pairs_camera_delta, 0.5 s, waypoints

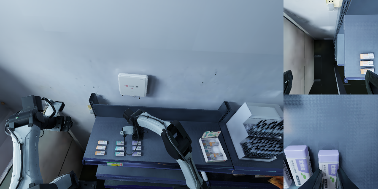R -24 280 920, -2 67 74, 2 -74 67, 19. L -404 143 711, 0 22 98, 100 7 -2, 98. Camera 887, 3 -67 -75

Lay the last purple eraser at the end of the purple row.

R: position x=-3 y=-15 z=-12 rotation rx=+1.9 ry=-1.4 rz=+1.2 grip=+10 | L: position x=+0 y=+0 z=+0 rotation rx=+0.0 ry=+0.1 rz=+0.0 grip=+1
